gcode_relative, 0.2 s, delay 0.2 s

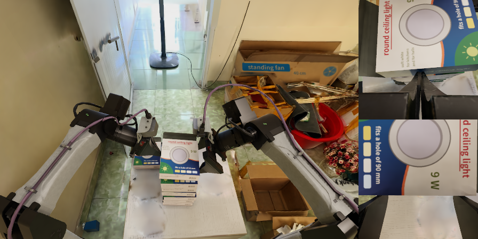R 255 -66 282, -1 81 -59, 100 -3 -5, 86. L 271 72 292, -9 -90 -44, -99 11 -1, 0. Camera -60 16 835, 66 -2 -75, -1 -100 2

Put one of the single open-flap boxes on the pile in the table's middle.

T1 G91 G1 X-0.1 Y0.4 Z0.1 A-0.2 B0.1 C-0.1 S87.0
